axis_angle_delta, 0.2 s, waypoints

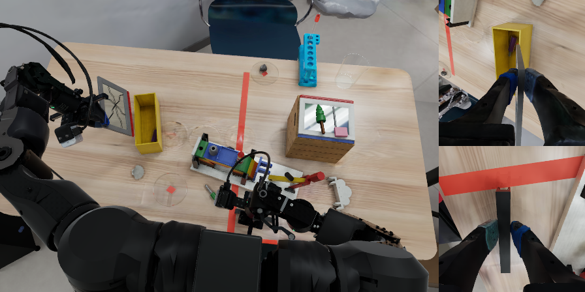R 155 -33 29, 1 9 -100, 99 -13 0, 12. L 305 347 179, 4 -44 -90, -22 87 -44, 6. Camera -6 22 863, 38 5 -92, 13 -99 0

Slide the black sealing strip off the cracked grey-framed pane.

right position: 0.0 -0.1 -0.8; rotation: 0.94 0.19 -0.28 0.2; gripper: 0.0
left position: -0.2 0.1 -0.3; rotation: 0.69 0.57 -0.44 0.6; gripper: 0.0
